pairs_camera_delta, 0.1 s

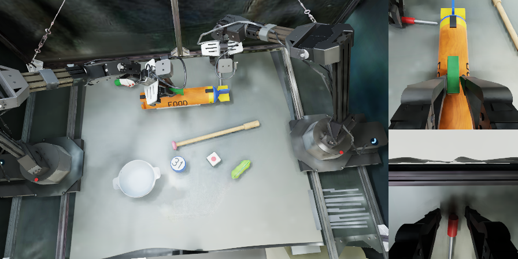R 103 -273 956, 2 31 95, 100 -9 1, 36. L -75 -138 832, 69 16 71, 9 95 -31, 16. Camera 835, -1 -32 -95

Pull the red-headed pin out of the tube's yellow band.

R: position x=+1 y=-6 z=-22 rotation rx=-0.5 ry=+0.1 rz=+0.9 grip=+1 | L: grip=-16
